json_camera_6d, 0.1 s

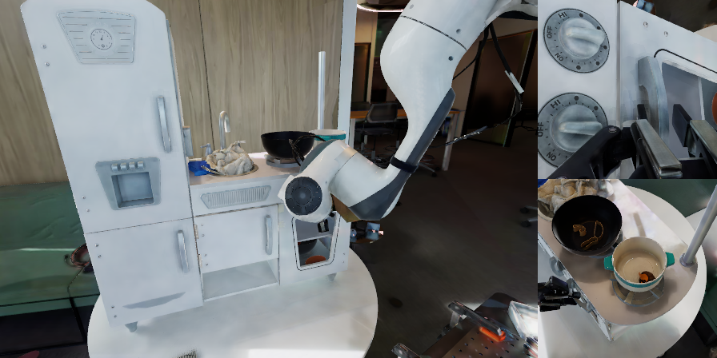R 158 91 785, 29 18 94, 18 95 -24, 30. Camera 453, -3 -95 -31
{"arm": {"position": [0.158, 0.091, 0.785], "rotation": [0.941, -0.238, -0.240, 0.180, 0.954, -0.238], "gripper": 0.030}}

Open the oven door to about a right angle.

{"arm": {"position": [0.158, 0.091, 0.785], "rotation": [0.941, -0.237, -0.240, 0.180, 0.954, -0.238], "gripper": 0.030}}
